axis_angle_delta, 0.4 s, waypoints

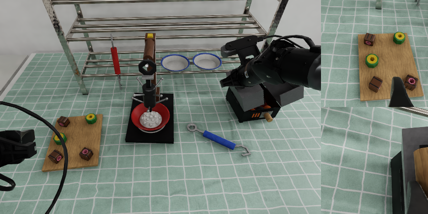R 457 -215 155, 66 -12 -74, 12 -96 26, 20. L 230 292 218, 80 -1 -60, 0 -100 0, 34. Camera 0 29 528, 69 -2 -72, -3 -100 -1

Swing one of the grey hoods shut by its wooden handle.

right position: 0.0 -2.2 0.1; rotation: 0.99 0.11 0.00 9.5; gripper: 1.7
left position: -0.1 -0.1 -0.3; rotation: 0.28 0.76 -0.58 1.0; gripper: 3.5
